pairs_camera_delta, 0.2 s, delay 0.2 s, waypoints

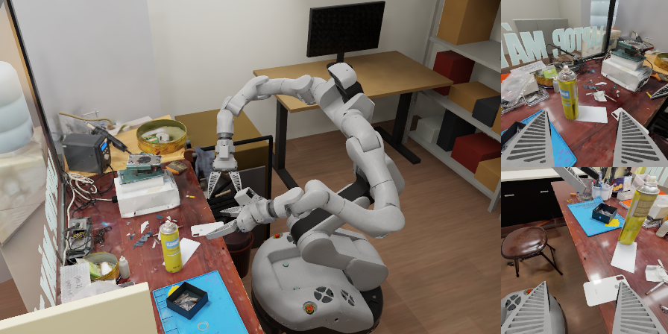R -107 124 1834, 0 98 -18, -100 0 -1, 119. L -121 204 1564, -80 28 53, 33 -53 78, 119. Base. Camera 1275, 0 -83 -56

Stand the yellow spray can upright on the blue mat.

R: position x=+0 y=+0 z=+0 rotation rx=-0.1 ry=+0.1 rz=+0.1 | L: position x=+0 y=+0 z=+0 rotation rx=+0.1 ry=-0.2 rz=+0.0 | base forward=+19 left=+4 turn_left=-0.2
